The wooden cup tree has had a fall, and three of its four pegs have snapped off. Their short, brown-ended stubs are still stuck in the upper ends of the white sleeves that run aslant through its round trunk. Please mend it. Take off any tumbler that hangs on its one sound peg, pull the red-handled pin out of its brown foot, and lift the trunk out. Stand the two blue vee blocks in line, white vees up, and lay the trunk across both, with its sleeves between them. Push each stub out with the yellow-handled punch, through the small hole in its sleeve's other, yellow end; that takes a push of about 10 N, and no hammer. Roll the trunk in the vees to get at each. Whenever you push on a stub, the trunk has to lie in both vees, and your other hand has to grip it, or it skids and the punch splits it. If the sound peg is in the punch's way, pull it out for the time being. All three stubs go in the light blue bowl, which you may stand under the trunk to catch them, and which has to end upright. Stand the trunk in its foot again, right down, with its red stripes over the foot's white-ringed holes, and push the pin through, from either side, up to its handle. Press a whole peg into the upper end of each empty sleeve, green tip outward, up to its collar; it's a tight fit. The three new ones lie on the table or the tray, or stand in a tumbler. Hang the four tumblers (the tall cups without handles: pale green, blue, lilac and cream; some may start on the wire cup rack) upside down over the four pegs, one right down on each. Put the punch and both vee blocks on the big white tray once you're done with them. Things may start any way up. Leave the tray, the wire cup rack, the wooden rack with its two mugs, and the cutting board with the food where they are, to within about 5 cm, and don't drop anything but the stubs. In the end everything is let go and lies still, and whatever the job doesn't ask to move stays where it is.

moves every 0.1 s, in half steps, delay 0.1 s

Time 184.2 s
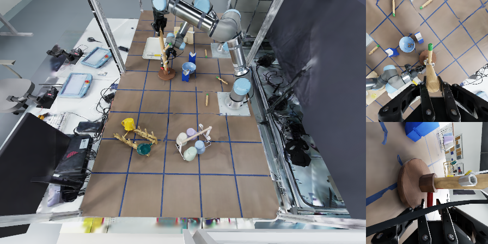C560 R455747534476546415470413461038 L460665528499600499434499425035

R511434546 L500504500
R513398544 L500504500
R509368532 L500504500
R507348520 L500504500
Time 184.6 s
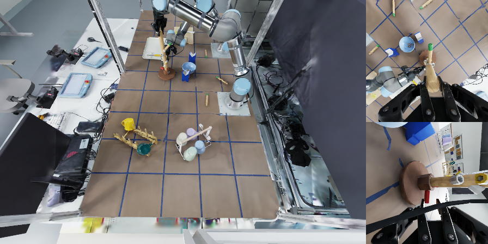C560 R456742538476546415470413461038 L460665528499600499434499425035

R504360510 L500504500
R504376506 L500504500
R502412502 L500504500
R502444500 L500504500
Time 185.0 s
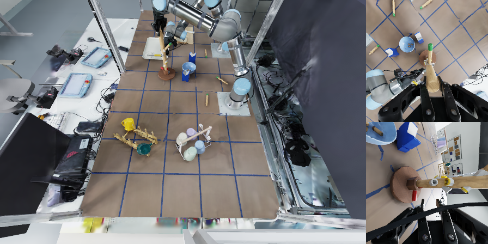C560 R456724541476546415470413461038 L460665528499600499434499425035

R500468500 L500504500
R500484500 L500504500
R500492500 L500504500
R500496500 L500504500
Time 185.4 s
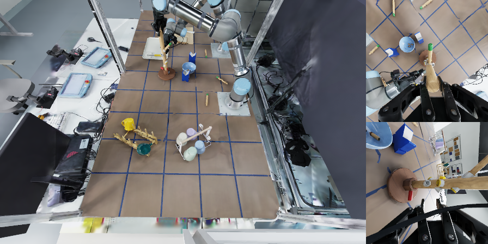C560 R457719541476546415470413461038 L460665528499600499434499425035

R500498498 L500504500
R500498498 L500504500
R500500498 L500504500
R500500500 L500504500
L504504496
L510504494
L512504492
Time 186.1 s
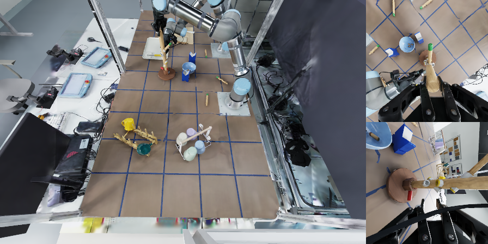C560 R457718541476546415470413461038 L460665528499600499434499425035

L514504490
L514504490
L514504490
L514504490
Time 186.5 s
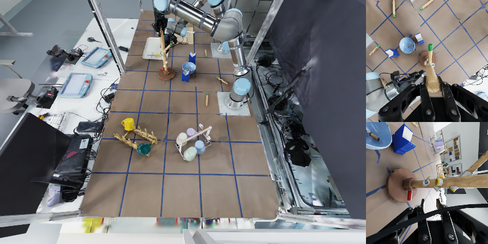C560 R457718541476546415470413461038 L462665527499600499434499425035

L512502492
L512502492
L510502492
L510502492
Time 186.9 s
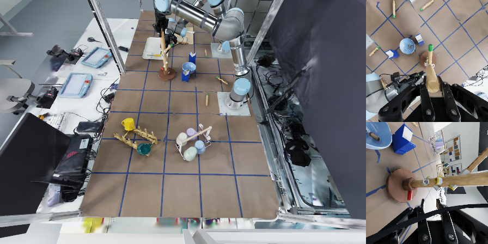C560 R457718541476546415470413461038 L463665526500600499434499425035

L510502494
L508500494
L508500494
L506500494
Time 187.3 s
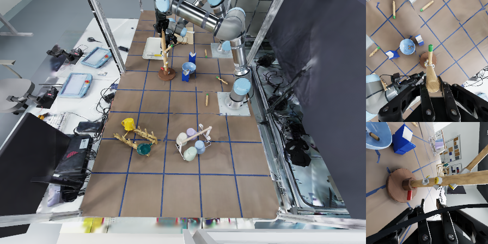C560 R457718541476546415470413461038 L464665526499600499434499425035

L506500494
L506500494
L508502494
L508502494
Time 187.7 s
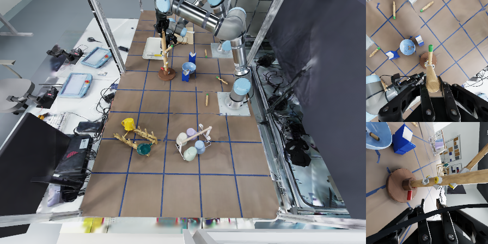C560 R457718541476546415470413461038 L465665525500600499434499425035

L508502494
L508502494
L508502494
L506502496
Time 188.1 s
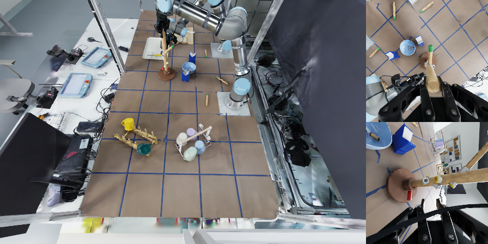C560 R457718541476546415470413461038 L466665525499600499434499425035

L504500496
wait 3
R514486492500500498500
R555454472502500494500
R612414447504498488500
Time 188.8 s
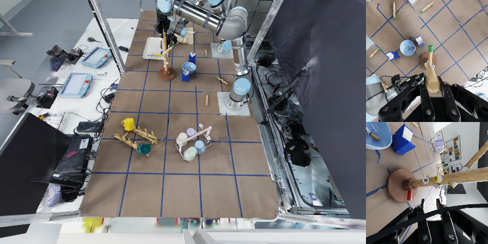C560 R457718541476546415470413461038 L466665524499600499434499425035

R674380425505498482500
R718368415505498478500
R682396434505498482500
R680412443506498484500
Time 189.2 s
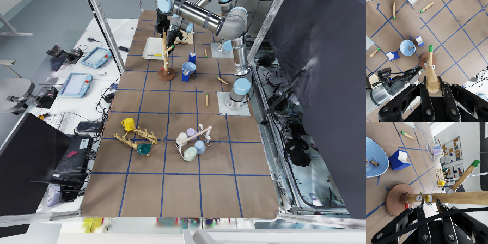C560 R474705533480549415464416459038 L466665524499600499434499425035

R645436460504498488500
R605458473504500492500
R567474482502500494500
R538486491
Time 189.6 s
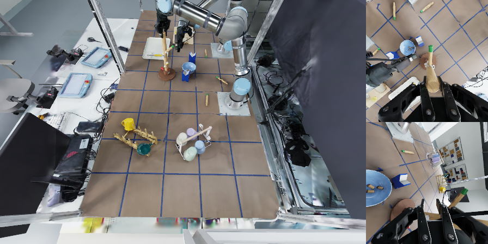C560 R492696528483552416460419458038 L466665524499600499434499425035

R518494495
R508496498
R504498498
hold
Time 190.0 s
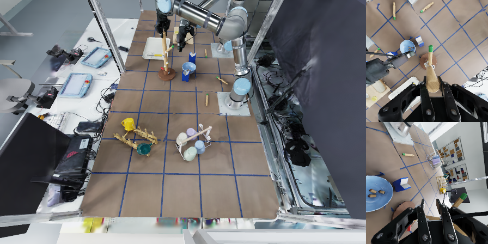C560 R496695527484552416459419457038 L466665524499600499434499425035

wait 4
R516514490502500494500
R563550464509498478500
R638604432521496455500
R725660407536494433500
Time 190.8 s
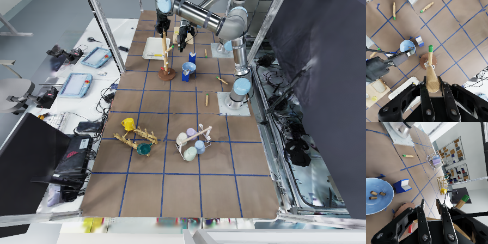C560 R499697525486554417456421456038 L466665524499600499434499425035

R702640422532496441500
R764668428548494431500
R703624454538496449500
R759650470552496440500
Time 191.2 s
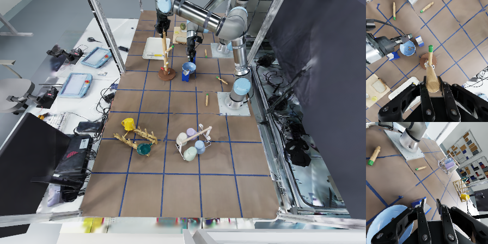C560 R524715515504567425439442445038 L466665524499600499434499425035

R700612486541496457500
R748634507555496452500
R690600512543496465500
R721610533553496462500
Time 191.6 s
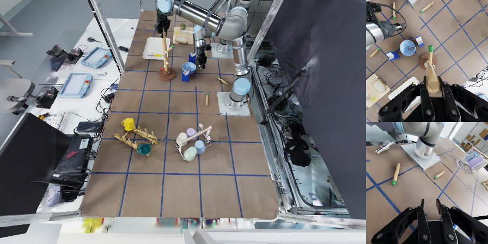C560 R551731512520577440431468435038 L466665524499600499434499425035

R718606549555496466500
R692590552549496473500
R637564544537498481500
R585540531524498489500
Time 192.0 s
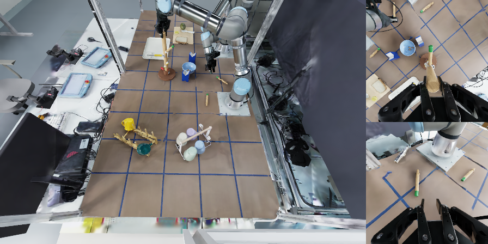C560 R577743516533584457429492430038 L466665524499600499434499425035

R545520519512498496500
R522510509506500498500
R510504504
R504502502
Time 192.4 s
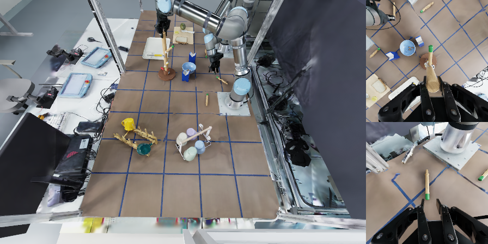C560 R584747519536586464429500429038 L466665524499600499434499425035

hold
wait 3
R506508498
R514518496502500502500
R522526495
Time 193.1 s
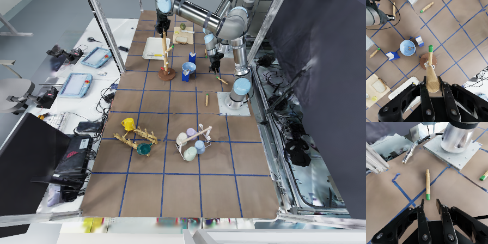C560 R585747519536586464429500430038 L466665524499600499434499425035

R522528495504500504500
R522532493
R520536489
R518540487
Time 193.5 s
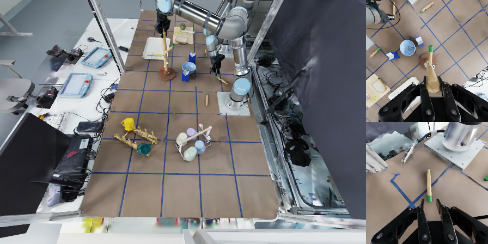C560 R587750519535587465429500430038 L466665524499600499434499425035

R516534490
R512528492
R508520494
R506514496
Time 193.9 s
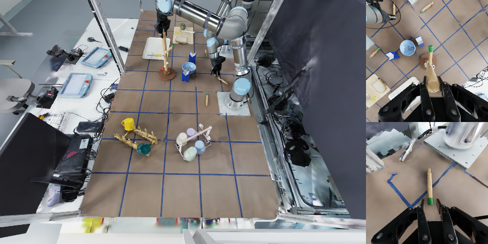C560 R589754517534587466429500430038 L466665524499600499434499425035

R504508498500500498462
R504506500500500498462
R502504500500500498462
hold
